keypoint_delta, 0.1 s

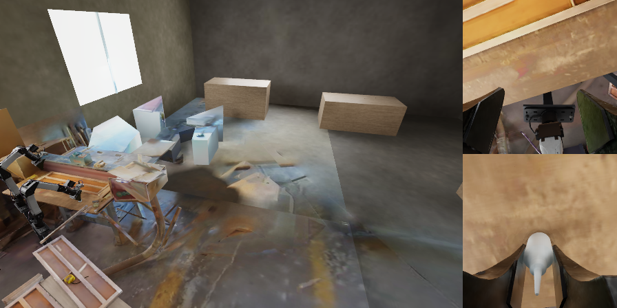R -1531 1524 1754, 24 82 52, 91 0 -42, 28. L -1937 1256 1936, 28 89 35, 82 -2 -58, 87. Camera 1556, 0 50 87, 100 0 0

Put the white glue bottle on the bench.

R501500501465501515536501481 L500500500
